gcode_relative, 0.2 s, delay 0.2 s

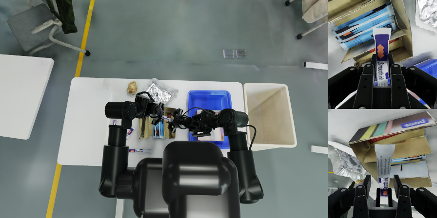R 343 32 165, 31 43 -85, -93 32 -18, 44. L 358 86 164, 11 -20 -97, 93 -32 17, 20. Camera 34 57 1351, 30 1 -95, 4 -100 0

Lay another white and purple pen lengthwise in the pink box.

T1 G91 G1 X0.5 Y0.3 Z-0.2 A-0.1 B-0.2 C0.0 S0.0
T2 G91 G1 X-0.3 Y-0.2 Z0.0 A0.0 B0.0 C0.0 S0.0
